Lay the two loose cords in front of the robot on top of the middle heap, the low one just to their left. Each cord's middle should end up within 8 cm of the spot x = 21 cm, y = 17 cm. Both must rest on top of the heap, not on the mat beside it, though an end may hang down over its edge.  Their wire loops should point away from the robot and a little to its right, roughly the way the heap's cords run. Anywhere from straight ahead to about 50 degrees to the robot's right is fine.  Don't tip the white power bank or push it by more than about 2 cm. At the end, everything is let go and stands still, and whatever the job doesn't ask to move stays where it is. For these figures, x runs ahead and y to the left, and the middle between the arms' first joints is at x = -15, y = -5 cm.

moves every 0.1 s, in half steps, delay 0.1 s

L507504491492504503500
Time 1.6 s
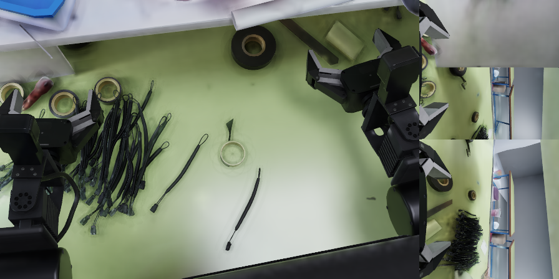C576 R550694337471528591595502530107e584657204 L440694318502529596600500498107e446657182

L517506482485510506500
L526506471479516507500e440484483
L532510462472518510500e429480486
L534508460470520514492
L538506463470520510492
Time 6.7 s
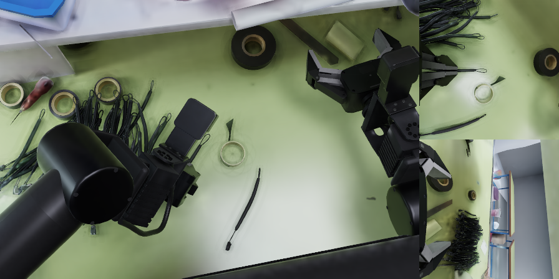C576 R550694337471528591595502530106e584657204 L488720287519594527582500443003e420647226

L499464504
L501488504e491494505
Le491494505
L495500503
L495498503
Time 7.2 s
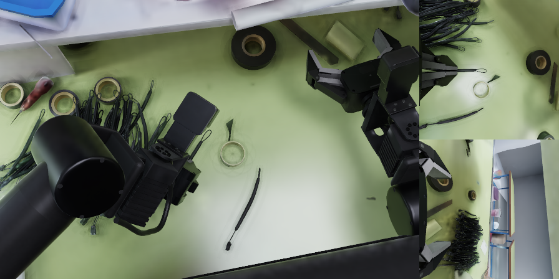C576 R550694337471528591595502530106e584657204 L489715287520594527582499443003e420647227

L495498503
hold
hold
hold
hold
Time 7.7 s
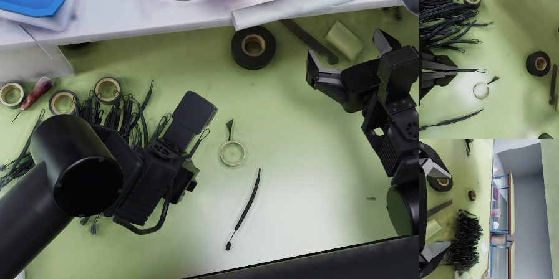C576 R550694337471528591595502530106e584657204 L488714288519594528582500443003e419646227

L473498506500496500498
L444498510500492500498
L425496516502488500498
L425496514500486500498
L424498512500486500498
L453500505500492500498
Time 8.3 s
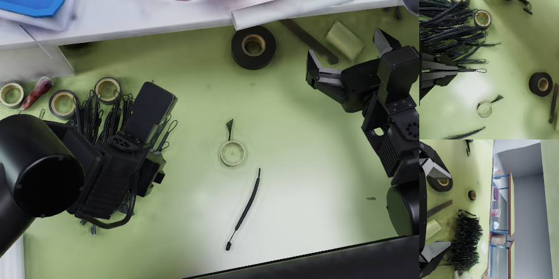C576 R550694337471528591595502530106e584657204 L474713291518594529587499450003e411642224

L451502505500492502498
L442498508500490500498
L424498512500488502498e463470487
L451500505500492502498
L450502509500492502498
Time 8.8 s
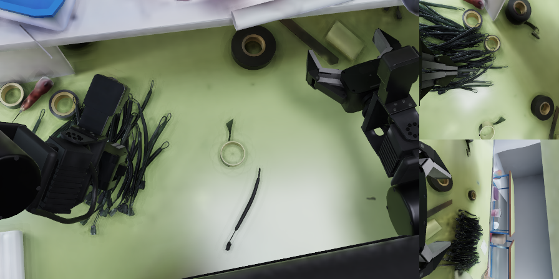C576 R550694337471528591595502530106e584657204 L459713293515594531590500457003e404637220

L446502511500492500498
L436502511500490500498
L448502509500492500498
L469504504
L484514500
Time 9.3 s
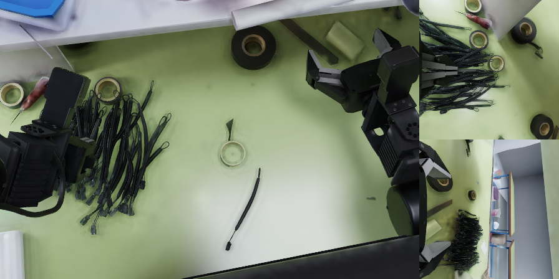C576 R550694337471528591595502530106e584657204 L448713296513594532593499463003e400632218

L488522500
L486526496
L490522497
L492518497
L492516497
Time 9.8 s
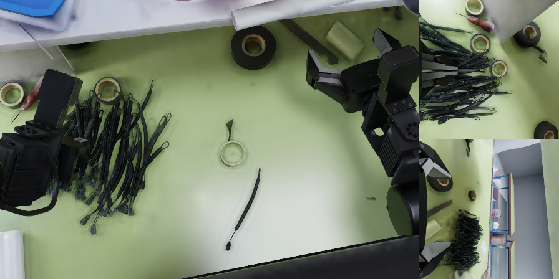C576 R550694337471528591595502530106e584657204 L444717297513594532593500464003e399632218

L494516497
L492516497
L494514497
L499508496
L501504496
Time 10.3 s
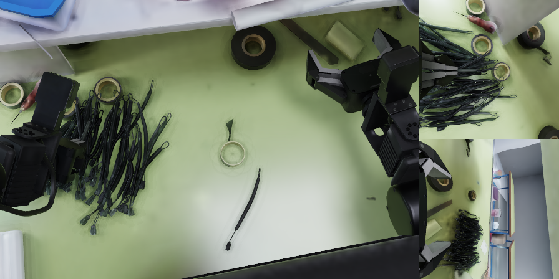C576 R550694337471528591595502530106e584657204 L443720297513594532593500464003e399632218

L502502498
L500504498
L502504498
L500502498
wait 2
L502500498500500500518
L502500498500500500518
L504472499500500500514
L508446497500500500505
